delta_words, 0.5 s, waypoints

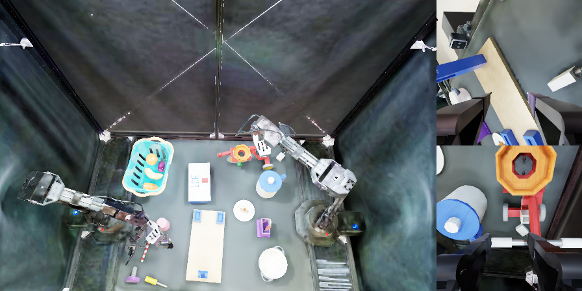R 206 1027 496, 19 98 1, -10 1 99, 44. L -182 1146 123, 56 73 -40, -52 68 52, 44. Camera 1247, 2 90 44, 100 -2 0

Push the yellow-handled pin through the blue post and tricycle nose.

R left 24 down 16 away 40 tipaway 1 ccw 1 tipleft 1 close 1 L left 15 down 10 near 20 tipaway 8 cw 9 tipright 1 close 1
